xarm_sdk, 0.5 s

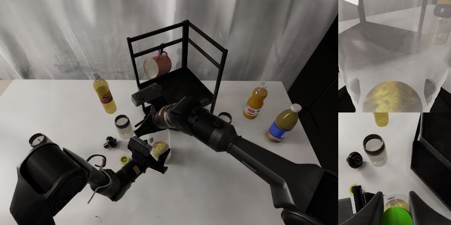R 352 81 234, 48 42 -77, 66 -75 0, 30. L 337 72 83, 79 -52 -32, -55 -83 0, 75. Camera 2 1 717, 62 5 -79, 5 -100 -3
right.set_servo_cartesian([352.0, 81.2, 233.9, 179.7, -39.9, 41.4])
right.set_gripper_position(251)
left.set_servo_cartesian([337.3, 72.0, 83.5, -179.7, -71.2, -33.9])
left.set_gripper_position(639)

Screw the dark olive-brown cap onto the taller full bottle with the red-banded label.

right.set_servo_cartesian([350.3, 82.8, 232.7, 179.9, -39.5, 41.4])
right.set_gripper_position(447)
left.set_servo_cartesian([347.5, 80.4, 89.5, -179.2, -70.8, -32.0])
left.set_gripper_position(293)
